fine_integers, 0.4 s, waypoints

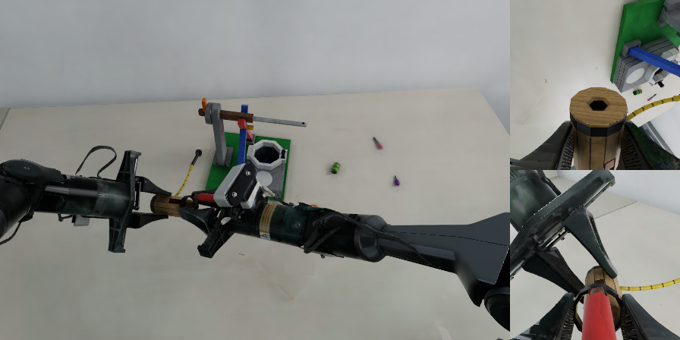R 279 117 203, 38 89 -25, 87 -44 -22, 35. L 299 181 175, 25 -64 -72, 87 -17 46, 35. Camera -2 27 714, 56 -3 -83, -5 -100 0
27925,11695,20288,-17927,-9057,-11892,3523,29868,18092,17547,19546,13731,-2258,3546

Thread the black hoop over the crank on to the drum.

28053,11299,19736,-16919,-8364,-12582,2370,29864,18094,17539,19561,13704,-2242,2376
